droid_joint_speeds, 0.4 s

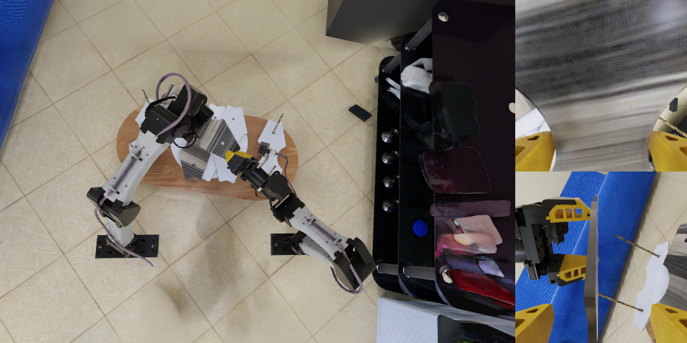R joints 42 63 29 32 -4 62, 272 -49 423, 69 72 -2, 32 -34 -89, 64. L joints -35 111 126 -78 0 -82, 368 57 437, 38 -26 -89, 64 -61 46, 61. Camera -14 -4 1370, 24 -12 -96, -1 -99 12

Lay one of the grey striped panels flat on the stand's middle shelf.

[0.03, 0.18, 0.10, 0.08, 0.05, -0.04, 0.36, 0.00, 0.00, 0.00, 0.00, 0.00, 0.00, 0.55]
